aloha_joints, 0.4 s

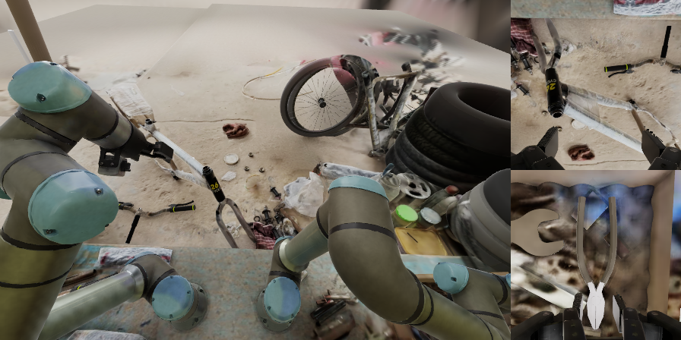R joints -15 -78 106 -119 -90 -107, -6 -725 271, 1 0 -100, -5 100 0, 36. L joints 58 -130 91 -74 -77 -27, 293 222 681, 45 0 -89, 2 100 1, 87. Camera -106 -68 1088, 67 -1 -74, 1 -100 3
[1.005, -2.276, 1.589, -1.295, -1.337, -0.479, 1.00, -0.262, -1.361, 1.855, -2.075, -1.567, -1.869, 0.41]

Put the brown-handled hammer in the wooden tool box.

[1.005, -2.276, 1.589, -1.295, -1.337, -0.479, 1.00, -0.262, -1.382, 1.832, -2.033, -1.566, -1.869, 0.41]
